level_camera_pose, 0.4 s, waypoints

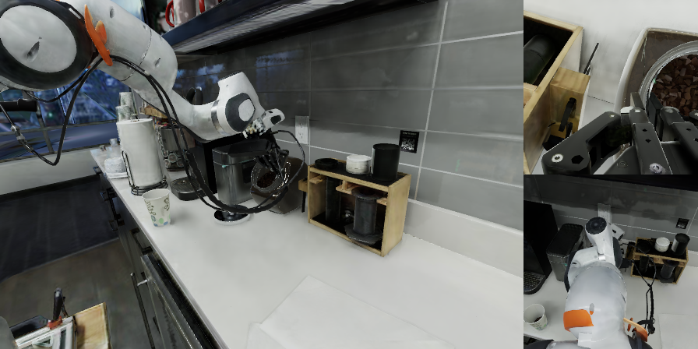R 44 286 804, 37 90 21, -79 19 58, 10. Camera 445, -2 34 94, 100 6 0
R511571451537590521421519558010

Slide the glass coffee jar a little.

R509572452537591520421520558000
